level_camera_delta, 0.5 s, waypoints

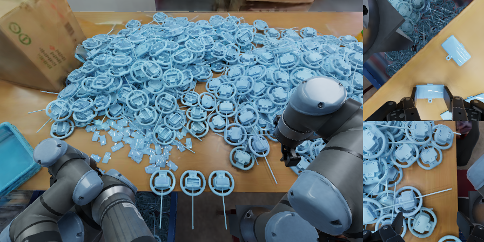R 328 560 190, 25 97 0, 1 0 -100, 87. L -344 749 138, 0 100 0, -73 0 68, 48. Camera 762, 0 89 46, 100 0 0

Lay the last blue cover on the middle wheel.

R500500500500500500501 L641440501500470500500
